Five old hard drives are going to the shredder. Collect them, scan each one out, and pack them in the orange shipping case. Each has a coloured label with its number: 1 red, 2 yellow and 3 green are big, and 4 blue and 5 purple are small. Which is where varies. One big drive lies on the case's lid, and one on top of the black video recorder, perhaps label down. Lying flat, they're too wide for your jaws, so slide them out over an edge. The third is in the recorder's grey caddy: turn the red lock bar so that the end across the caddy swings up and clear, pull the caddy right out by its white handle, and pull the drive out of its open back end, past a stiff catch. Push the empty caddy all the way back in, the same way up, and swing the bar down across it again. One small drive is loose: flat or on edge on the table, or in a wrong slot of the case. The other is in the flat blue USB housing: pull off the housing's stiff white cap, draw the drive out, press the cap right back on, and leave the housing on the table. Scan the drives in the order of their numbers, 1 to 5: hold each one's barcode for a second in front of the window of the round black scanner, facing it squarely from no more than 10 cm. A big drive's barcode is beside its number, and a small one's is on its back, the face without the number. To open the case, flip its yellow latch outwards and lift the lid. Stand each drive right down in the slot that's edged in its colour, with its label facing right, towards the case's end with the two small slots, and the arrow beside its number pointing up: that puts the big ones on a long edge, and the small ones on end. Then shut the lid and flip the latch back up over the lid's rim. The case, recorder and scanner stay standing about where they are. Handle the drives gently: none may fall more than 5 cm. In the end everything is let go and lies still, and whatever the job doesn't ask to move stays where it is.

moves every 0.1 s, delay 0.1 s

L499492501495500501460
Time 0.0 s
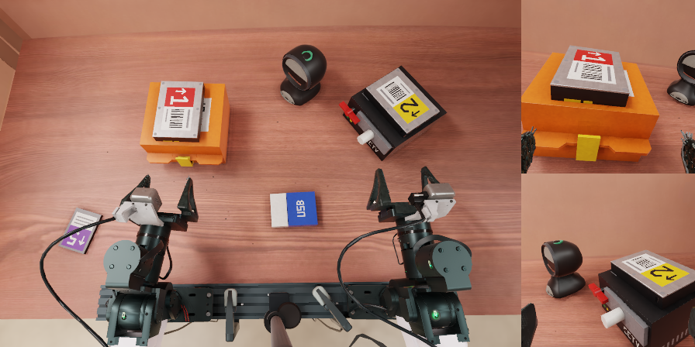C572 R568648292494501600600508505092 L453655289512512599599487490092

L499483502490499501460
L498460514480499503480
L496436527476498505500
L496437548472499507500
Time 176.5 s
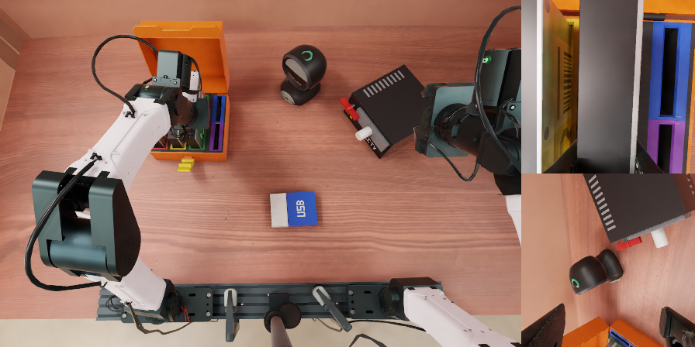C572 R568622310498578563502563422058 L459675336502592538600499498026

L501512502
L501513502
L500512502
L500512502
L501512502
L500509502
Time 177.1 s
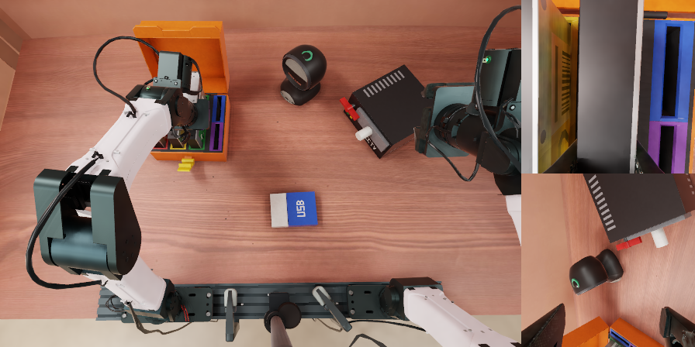C572 R568622310498578563502563422058 L459677336502593537600499498026

L500504501
L500504501
R494507502498493498534 L501504501499500500514
R489514505497487496534 L500504501499500500513
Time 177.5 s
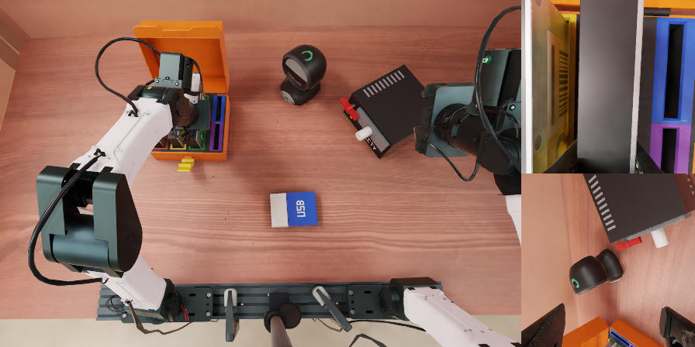C572 R568622310497578563503563422076 L459677336502593537600499498027

R480526506495473491515 L500503501499500500511
R473537505494462488500
R469546501494453485500 L500480504502499500500
R466546498496448485500 L501463507505500500500
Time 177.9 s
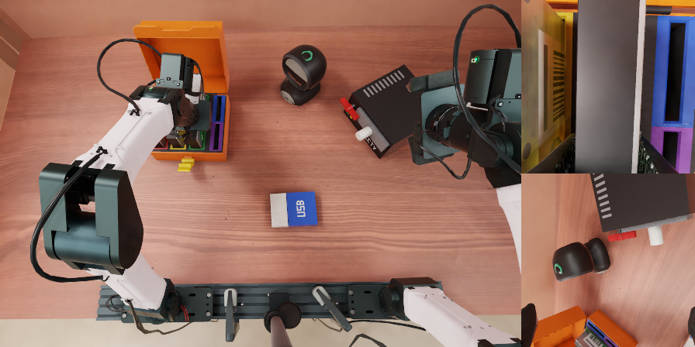C572 R564630312488581558531558425091 L459678336502593536600499498037

R464544495499445486500 L504445505506502499540
R463543493501444488500 L506433500507504498540
R465540488504444489500 L515440486508513496532
R468537485506445490500 L521454475509520494515
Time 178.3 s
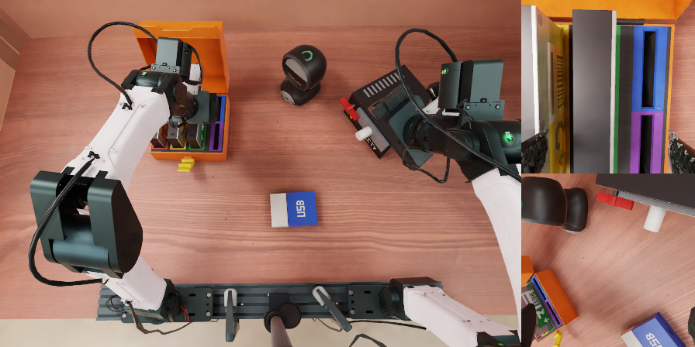C572 R556642310472584547571551452091 L461665336506593537600496494084

R467535483509445492500 L530480459508531491507
R465536483511444494500 L538503446506539489500
R464537480512443496500 L546511440508545487500
R465536477513443498500 L552508438511548486500
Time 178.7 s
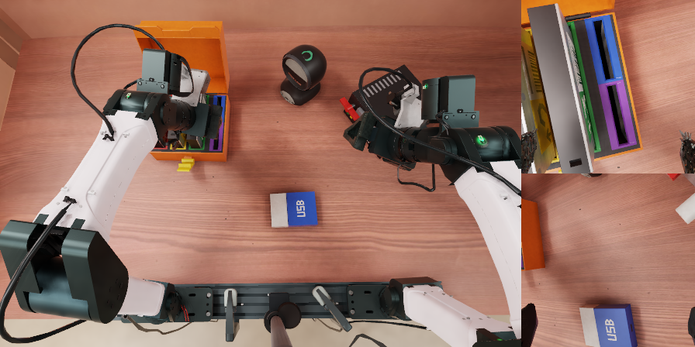C572 R549652306457583536589546499091 L469663323526588540592489463091

R465533475517444501500 L555502437514549484500
R465531473519445503500 L555500436516550483500
R466528470521446505500 L553501435517549482500
R467526469522447507500 L552502433517549482500
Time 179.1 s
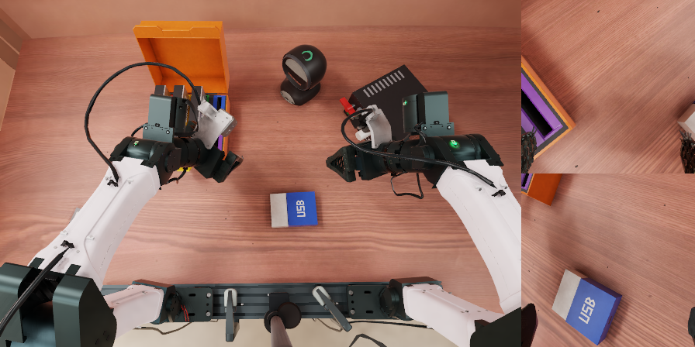C572 R542661300442578523575541551091 L484667305556576532564486424091

R469523467525448510500 L550501433517548481500
R470522465527449512500 L548500433518547480500
R472519464528452515500 L538497444515538482500
R473517463529454517500 L529495454512530485500
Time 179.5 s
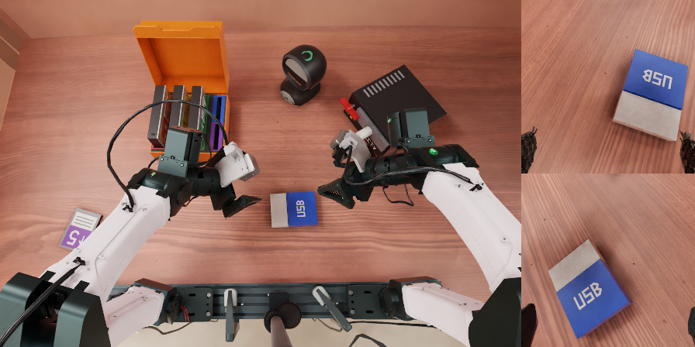C572 R535669292428569509538528588091 L498670288577562513522492403091

R476516466527462516500 L517493470508519490500
R478516470524468516500 L509493480505511493500
R482519476516477513500 L504494486503507495500
R485522480509484510500 L503495488502505496500
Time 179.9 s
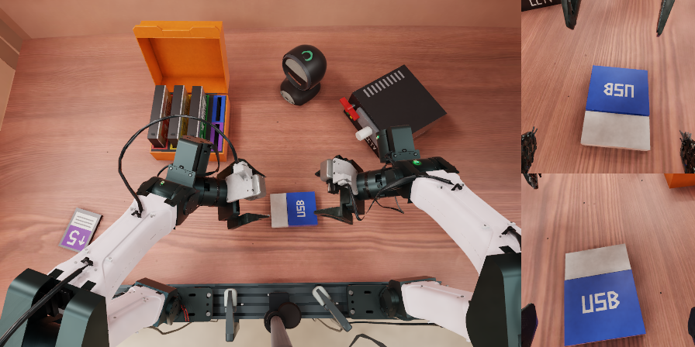C572 R530675286419559500504505600091 L501669283582556506509498400091

R489519483503491507500 L502496489501504497500
R491515485499494505500 L502496489501503497500
R493509487497496504500 L502497491500502498500
R494506487496497504500 L501498494
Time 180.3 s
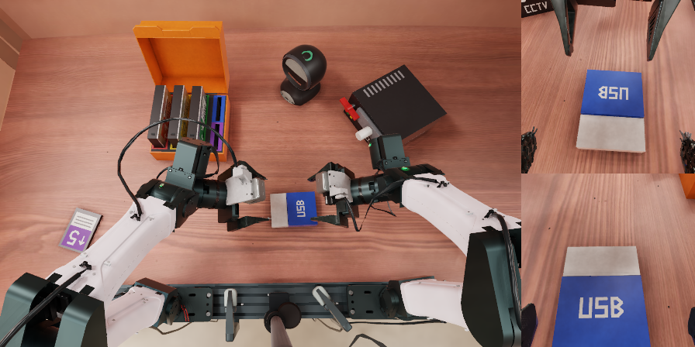C572 R529680285418557499498499600091 L502669281584555504506499400091

R494504488496498504500 L501499498
R495504488496498504500
R495503488495498504500
R495503488495498504500
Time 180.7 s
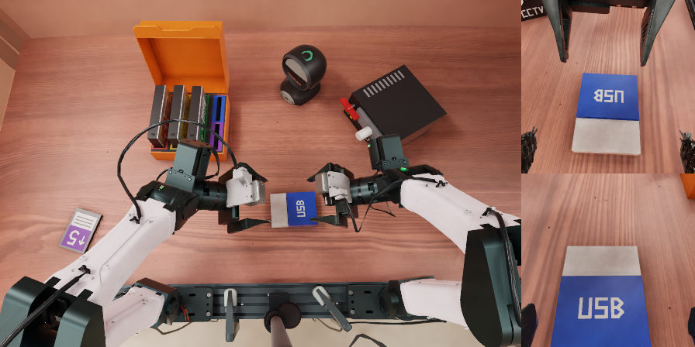C572 R528680284417556498497499600091 L502668281584554504505499400091

R496502490496498503500
R497501494498499502500
R498500497
hold
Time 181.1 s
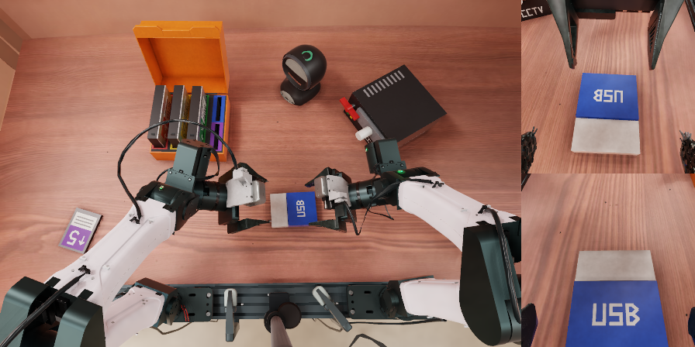C572 R527681282416553495496502600091 L502668281584554504505499400091

hold
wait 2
R500503501
R499505501
R498510501
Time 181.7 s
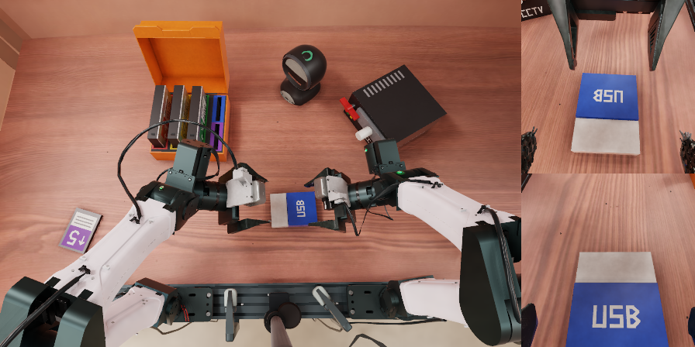C572 R527681282415553496495501600091 L502668281584554504505499400091

R497513500
R498512500
R499510500
R499509501
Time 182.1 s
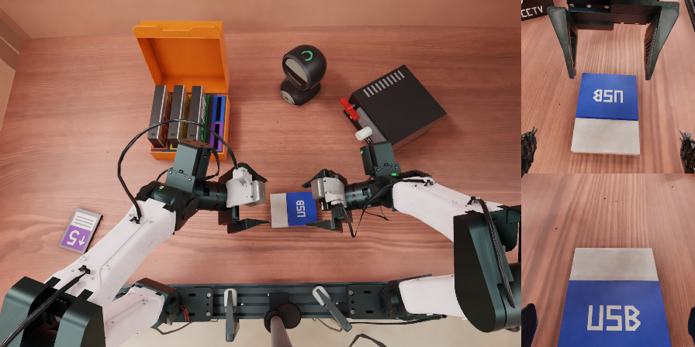C572 R526684283415553496495501600091 L502668281584554504505498400091

R499510500499500498500
R498510500
R499508500
R500508500
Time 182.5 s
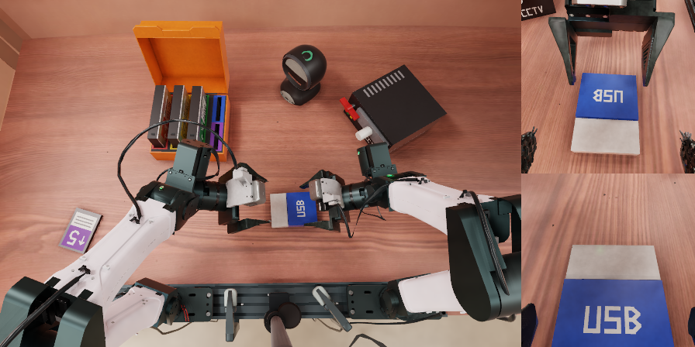C572 R525687283415553495494500600091 L502668281584554504505498400091

R501508501
R501507501
R502505501
R502504501
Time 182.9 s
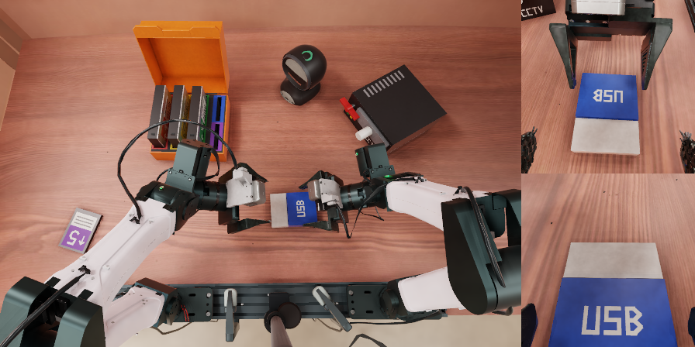C572 R525688283415553495494501600091 L502668281584554504505498400091

R502504501
R502503501
R502503501
R502503501
R501502501
hold
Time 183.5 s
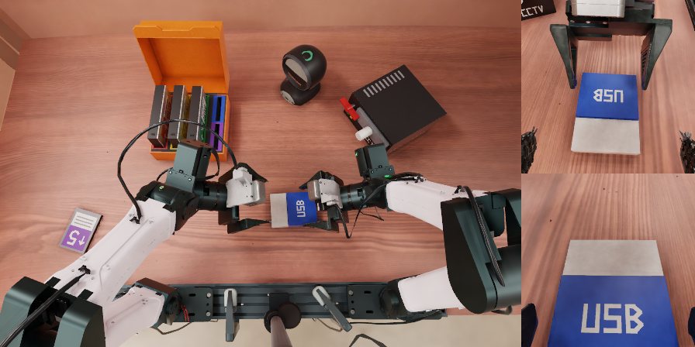C572 R525689283416554495495501600091 L502668281584554504506498400091

hold
hold
hold
R499501500
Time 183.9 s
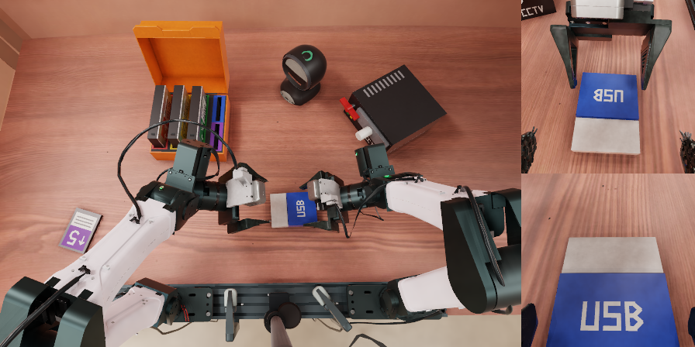C572 R525689283416554495495502600091 L502668281584554504506498400091

R499503500
R499506500
R499509498
R499508498
R499508497
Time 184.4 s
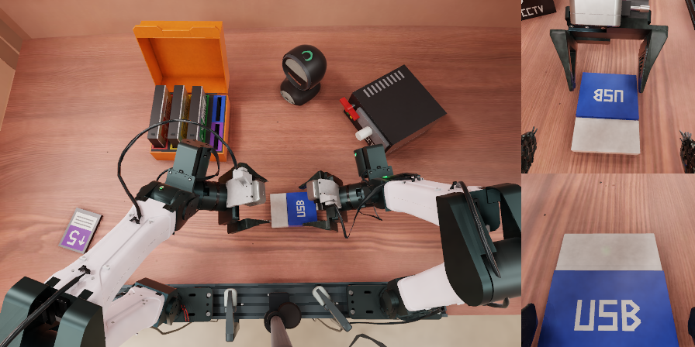C572 R525691283416554495495501600091 L502668281584554504506498400091

R498508498
R498508498
R499507498
R499505498
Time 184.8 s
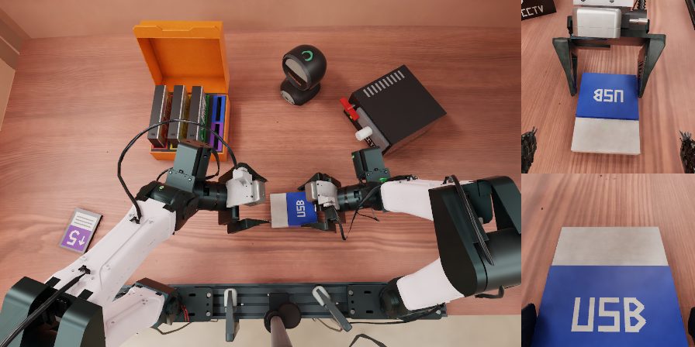C572 R524693283416554495495501600091 L502668281584554504506498400091

R499503498
R499502498
R500501498
hold
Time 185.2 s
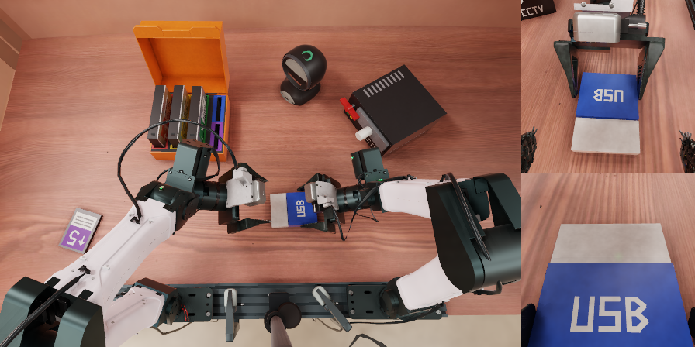C572 R524694283416554495495501600091 L502668281584554504506498400091

hold
hold
R500501499500500500460
R500500500500500500460
R500500500500500500460
